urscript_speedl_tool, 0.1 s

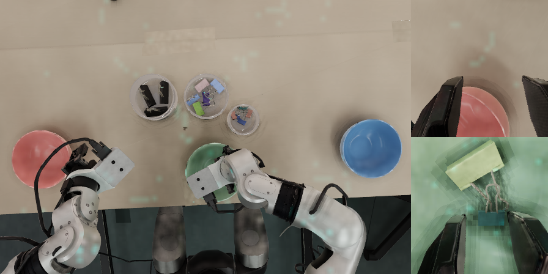R 37 701 -94, -13 97 -19, -42 12 90, 29. L -230 611 -49, -16 87 46, 50 48 -72, 44. Camera 722, -1 100 -2, 100 1 0

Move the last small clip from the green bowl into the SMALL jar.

speedl(in_tool([0.003, 0.000, -0.019, 0.00, 0.02, -0.01]), a=5) # right
rq_move(255) # right
speedl(in_tool([0.000, 0.000, 0.000, 0.00, 0.00, 0.00]), a=5) # left
rq_move(115) # left
